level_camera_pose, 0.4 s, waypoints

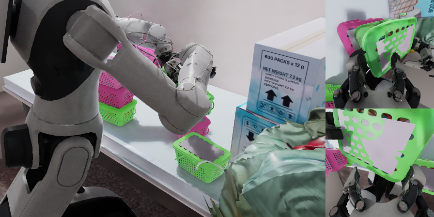R 91 611 1172, -6 86 51, 64 42 -64, 103. L 70 613 1311, 45 71 -54, 26 -68 -69, 55. Camera 833, -1 49 87, 100 1 0
R523653543494586551564542436103 L517653578545571446526432431055

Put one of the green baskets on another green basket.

R525652528489585551569543442102 L519652558548570447528430434053
